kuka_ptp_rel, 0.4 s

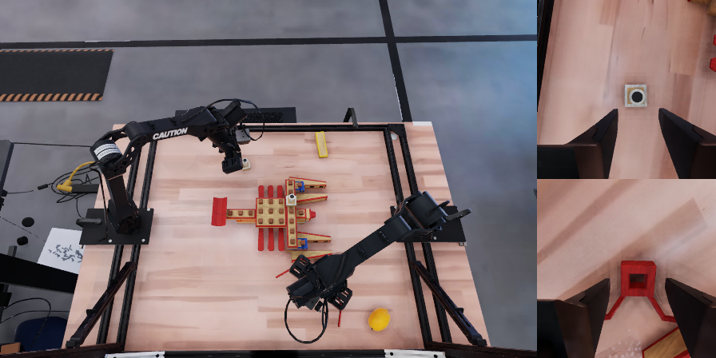R joints 30 119 83 -53 0 -23, -189 -132 24, 0 -1 -100, 61 79 0, 48. L joints 36 108 79 -43 9 25, 221 112 88, 6 -33 -94, -99 -16 -1, 36. Camera -301 15 1024, 42 0 -91, -1 -100 0

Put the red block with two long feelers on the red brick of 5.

R: PTP_REL {A1 0.04, A2 0.52, A3 -0.91, A4 1.42, A5 0.00, A6 0.04}
R: GRIP(47.6)
L: GRIP(36.8)
